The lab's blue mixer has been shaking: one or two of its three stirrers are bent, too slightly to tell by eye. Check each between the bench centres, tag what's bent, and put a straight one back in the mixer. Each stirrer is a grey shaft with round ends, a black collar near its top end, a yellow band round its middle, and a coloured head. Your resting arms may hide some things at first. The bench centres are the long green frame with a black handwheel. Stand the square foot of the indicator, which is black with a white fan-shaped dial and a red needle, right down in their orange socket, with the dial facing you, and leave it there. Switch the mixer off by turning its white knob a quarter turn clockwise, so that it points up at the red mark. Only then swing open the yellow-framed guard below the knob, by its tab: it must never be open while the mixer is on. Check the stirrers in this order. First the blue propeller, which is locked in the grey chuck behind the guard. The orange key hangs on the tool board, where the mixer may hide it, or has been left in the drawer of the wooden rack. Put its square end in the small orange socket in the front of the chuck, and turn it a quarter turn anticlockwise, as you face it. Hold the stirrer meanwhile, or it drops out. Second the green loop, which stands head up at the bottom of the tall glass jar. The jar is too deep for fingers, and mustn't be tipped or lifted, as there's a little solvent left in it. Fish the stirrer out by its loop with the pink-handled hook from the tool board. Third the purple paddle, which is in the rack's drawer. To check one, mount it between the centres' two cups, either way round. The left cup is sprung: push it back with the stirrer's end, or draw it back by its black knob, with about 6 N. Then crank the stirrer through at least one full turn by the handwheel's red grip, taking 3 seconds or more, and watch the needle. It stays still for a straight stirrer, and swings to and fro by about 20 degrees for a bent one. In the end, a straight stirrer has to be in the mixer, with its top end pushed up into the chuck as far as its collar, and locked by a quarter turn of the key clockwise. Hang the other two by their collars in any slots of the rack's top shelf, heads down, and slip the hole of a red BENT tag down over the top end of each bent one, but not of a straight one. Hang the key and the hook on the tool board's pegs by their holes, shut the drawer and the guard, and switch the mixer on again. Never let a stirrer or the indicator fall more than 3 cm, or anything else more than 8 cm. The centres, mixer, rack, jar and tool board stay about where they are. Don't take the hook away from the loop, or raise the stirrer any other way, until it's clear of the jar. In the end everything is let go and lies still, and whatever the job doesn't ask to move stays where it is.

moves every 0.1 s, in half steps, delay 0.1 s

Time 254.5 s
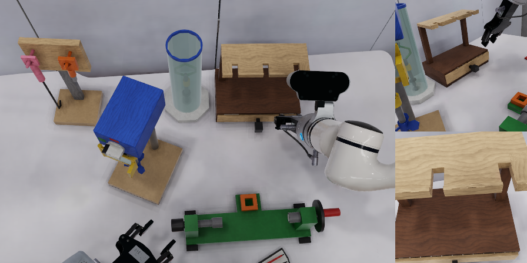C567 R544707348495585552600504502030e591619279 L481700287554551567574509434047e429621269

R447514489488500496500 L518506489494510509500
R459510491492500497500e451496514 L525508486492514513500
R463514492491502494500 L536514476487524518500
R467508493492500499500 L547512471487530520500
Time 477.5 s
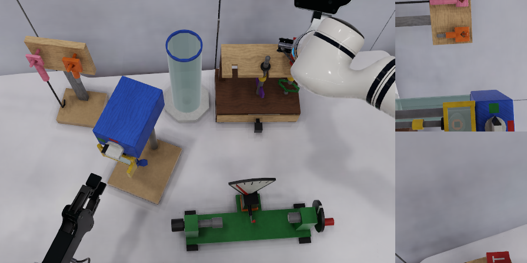C567 R547679374511581557598501480025e572598289 L457665302537500593501400500029e394624215

R505516495
R503514492
R503512492
R505512493
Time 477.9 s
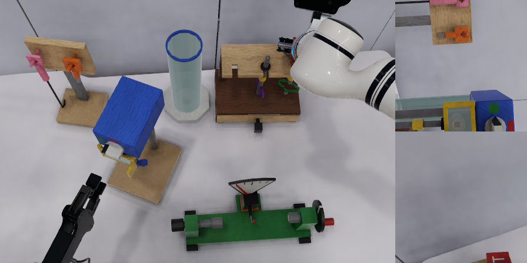C567 R547680375511581558598501480025e572599289 L457665302537500593501400500029e394624215

R503512492
R503512492
R503512492
R503512492
R505512493500502502490
R505510493
R505506493504504503490
R507500493505508505490
R507498493505508505490
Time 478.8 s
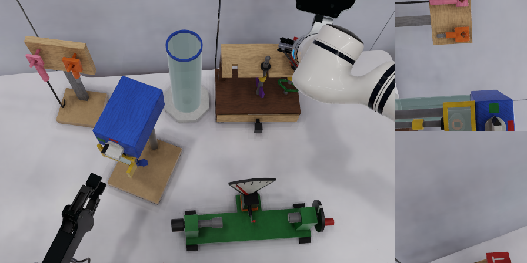C567 R547679374511580559597504477025e574599289 L457665302537500593501400500029e394624215

R507494495508508503490
R507496497506506501490
R508498499
R508500499
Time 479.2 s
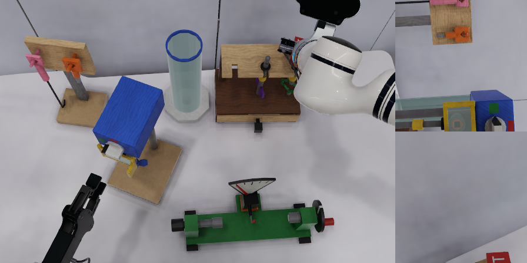C567 R547678374511577562596508473025e576598289 L457665302537500593501400500029e394624215

R506500499
R505502497
R505502497
R504502499
